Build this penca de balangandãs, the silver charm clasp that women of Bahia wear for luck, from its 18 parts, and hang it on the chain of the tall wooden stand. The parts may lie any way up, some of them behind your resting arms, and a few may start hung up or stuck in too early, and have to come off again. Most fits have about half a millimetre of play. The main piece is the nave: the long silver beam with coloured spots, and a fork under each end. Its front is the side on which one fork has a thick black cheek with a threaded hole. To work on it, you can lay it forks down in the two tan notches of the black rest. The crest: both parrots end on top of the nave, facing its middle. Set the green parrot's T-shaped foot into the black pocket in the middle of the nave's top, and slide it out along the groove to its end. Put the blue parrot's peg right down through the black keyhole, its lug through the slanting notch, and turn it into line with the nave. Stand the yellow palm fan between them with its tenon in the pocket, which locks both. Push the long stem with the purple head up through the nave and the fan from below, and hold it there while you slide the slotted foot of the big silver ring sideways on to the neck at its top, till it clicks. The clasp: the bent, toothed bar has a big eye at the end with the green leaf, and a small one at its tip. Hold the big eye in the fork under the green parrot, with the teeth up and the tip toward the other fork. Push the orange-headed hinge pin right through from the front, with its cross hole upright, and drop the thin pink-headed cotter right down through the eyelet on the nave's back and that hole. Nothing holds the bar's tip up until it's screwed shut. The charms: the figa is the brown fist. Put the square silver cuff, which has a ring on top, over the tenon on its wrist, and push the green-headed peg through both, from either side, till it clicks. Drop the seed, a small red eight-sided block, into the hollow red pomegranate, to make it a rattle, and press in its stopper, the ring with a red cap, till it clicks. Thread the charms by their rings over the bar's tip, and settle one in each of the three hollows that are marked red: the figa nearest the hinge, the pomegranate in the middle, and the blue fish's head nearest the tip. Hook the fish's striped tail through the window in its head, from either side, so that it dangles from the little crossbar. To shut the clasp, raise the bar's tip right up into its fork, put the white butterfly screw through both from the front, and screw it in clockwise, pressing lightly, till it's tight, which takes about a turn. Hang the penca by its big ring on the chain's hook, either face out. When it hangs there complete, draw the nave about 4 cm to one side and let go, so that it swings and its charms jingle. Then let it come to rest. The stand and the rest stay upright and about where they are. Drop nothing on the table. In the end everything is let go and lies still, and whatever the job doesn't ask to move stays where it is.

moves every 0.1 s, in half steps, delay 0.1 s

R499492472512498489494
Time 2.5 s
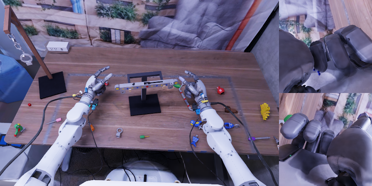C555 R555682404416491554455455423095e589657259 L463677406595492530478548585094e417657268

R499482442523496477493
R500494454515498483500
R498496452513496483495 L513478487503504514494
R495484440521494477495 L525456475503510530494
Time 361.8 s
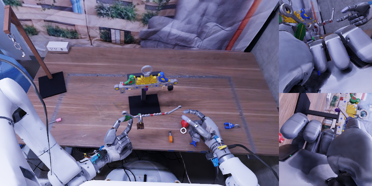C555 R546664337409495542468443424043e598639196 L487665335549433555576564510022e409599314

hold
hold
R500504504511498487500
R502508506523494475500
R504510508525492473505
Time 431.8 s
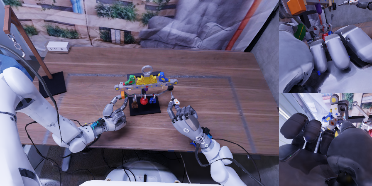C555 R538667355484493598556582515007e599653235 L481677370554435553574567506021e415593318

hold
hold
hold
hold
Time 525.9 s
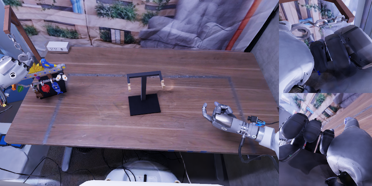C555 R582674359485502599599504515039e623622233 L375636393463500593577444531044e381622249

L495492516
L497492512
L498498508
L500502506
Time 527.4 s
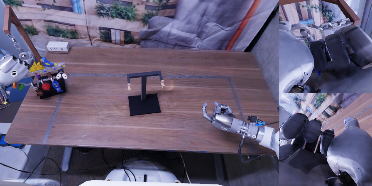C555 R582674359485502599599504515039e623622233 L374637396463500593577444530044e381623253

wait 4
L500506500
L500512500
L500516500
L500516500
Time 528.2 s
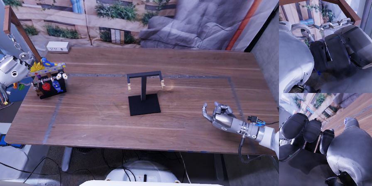C555 R582674359485502599599504515039e623622233 L374639396463499593577444530044e382624254

L500510500
L500506500
L500506500
L500506500
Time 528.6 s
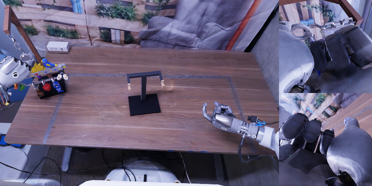C555 R582674359485502599599504515039e623622233 L373640396463499593577444530044e382625254

L500506500
L500506498e496492498
L500506498e496492498
L500506498
L500504500
L500504500
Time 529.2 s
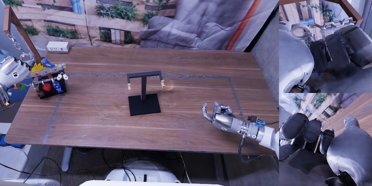C555 R582674359485502599599504515039e623622233 L374640396463499593577444530044e382624254

L500504500
L500504500
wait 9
L502502498498500500514
L502502498498500500505
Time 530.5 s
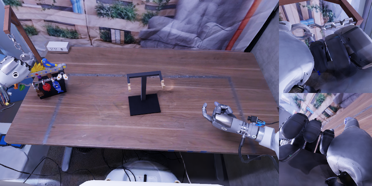C555 R582674359485502599599504515039e623622233 L373640396463499593577444530044e382624254

L502502498500500500505
hold
hold
hold
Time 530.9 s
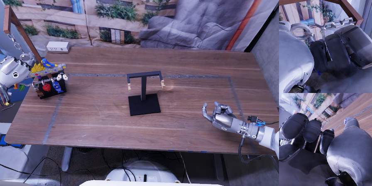C555 R582674359485502599599504515039e623622233 L374640396463499593577444530045e382624254

L498500500500500500509
L498498500500500500509
L496496502500500500513
L494492504500500500510
L496490504502500500505
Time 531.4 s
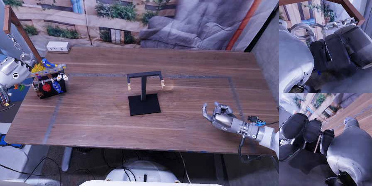C555 R582674359485502599599504515039e623622233 L373641396463501593577444531058e382624254

L498486504
L500488504
L498488504
L498488502
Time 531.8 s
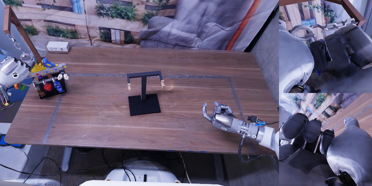C555 R582674359485502599599504515039e623622233 L373641396463500593577444531060e382623254

L500492502
L500494502
L500494500
hold
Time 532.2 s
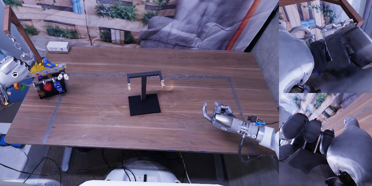C555 R582674359485502599599504515039e623622233 L373640397463500593577444530060e382623255

hold
hold
hold
L507500484
L513500467
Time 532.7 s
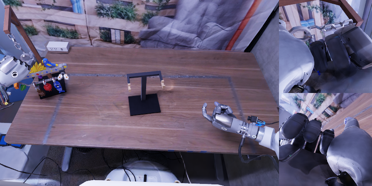C555 R582674359485502599599504515039e623622233 L373639396463499593577444530060e381623253

L516500449496498496500
L515498439492496494500
L502484456483492485500
L483476479477488475500
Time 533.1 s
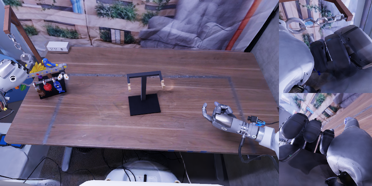C555 R582674359485502599599504515039e623622233 L375637388461504592573441534060e380620244

L476462493477486475496
L474462497477484475500
L474466497477484473495
L474470499477486473500
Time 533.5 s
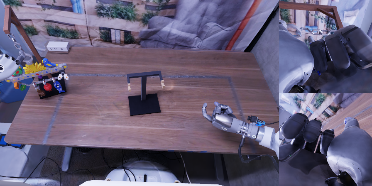C555 R582674359485502599599504515039e623622233 L370631387454528584556436552058e378613238

L472476499477486473500
L470480499477484473500
L468490499477484475494
L470494501477484475494
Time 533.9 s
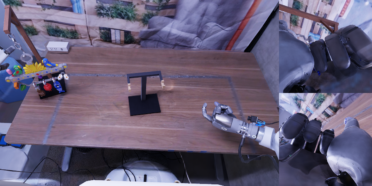C555 R582674359485502599599504515039e623622233 L365628386454551572536437568054e377610239

L468498503477484473494e497494526
L470500503479484473500e499496532
L468504503479484473495
L470510503477484473500
